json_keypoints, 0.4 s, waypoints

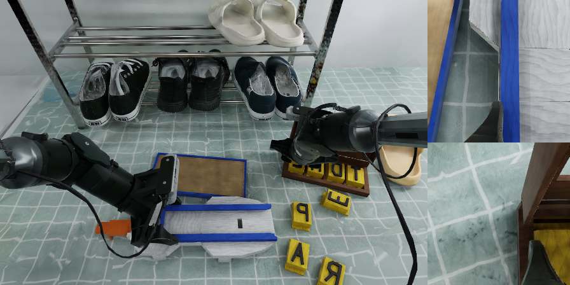R 420 -173 35, 48 -17 -86, -31 -95 1, 35. L 245 113 58, 0 -55 -83, -100 0 0, 74. Camera 2 35 527, 69 0 -72, -1 -100 0
{"right": {"points": [362.3, -153.4, 139.1, 428.1, -147.1, 35.2, 410.9, -199.5, 35.8]}, "left": {"points": [245.4, 179.5, 158.4, 198.5, 112.9, 58.5, 292.4, 113.3, 58.4]}}

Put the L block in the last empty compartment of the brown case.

{"right": {"points": [363.9, -155.6, 135.8, 423.6, -166.5, 31.8, 417.3, -185.4, 32.0]}, "left": {"points": [245.7, 180.0, 157.1, 210.7, 114.2, 56.6, 281.2, 114.7, 56.5]}}
